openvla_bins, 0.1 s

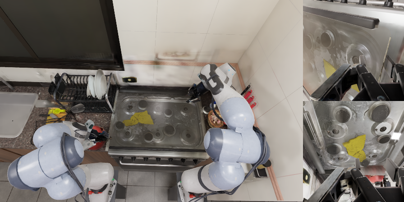R 251 -16 1109, -56 50 66, 0 80 -60, 48. L -312 276 1158, 64 37 67, -76 44 48, 38. Camera 1251, 3 -53 -85

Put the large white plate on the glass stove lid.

128 128 128 128 128 128 140 121 123 121 129 128 129 127
